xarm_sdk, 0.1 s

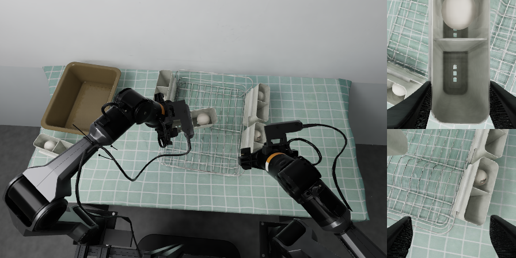R 210 -187 259, 50 15 -85, 21 -98 -5, 73. L 294 48 234, 30 -33 -89, -94 -24 -23, 52. Camera -16 -29 908, 40 3 -92, 6 -100 0
right.set_servo_cartesian([209.5, -187.1, 259.5, -176.8, -31.1, 10.3])
right.set_gripper_position(623)
left.set_servo_cartesian([294.2, 47.8, 233.8, -165.6, -22.7, -81.2])
left.set_gripper_position(439)

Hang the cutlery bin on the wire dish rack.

right.set_servo_cartesian([206.1, -173.3, 284.8, -178.6, -32.7, 18.9])
right.set_gripper_position(626)
left.set_servo_cartesian([267.9, 53.0, 250.4, -163.5, -23.4, -88.5])
left.set_gripper_position(306)
